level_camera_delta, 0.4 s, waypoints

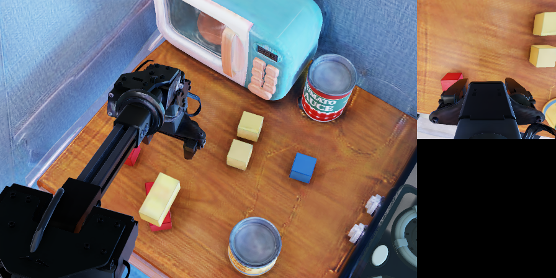R -52 721 322, -1 100 1, 93 1 -36, 51. Camera 781, 0 91 41, 100 0 0

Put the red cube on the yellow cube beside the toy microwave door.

R434511502499495499501
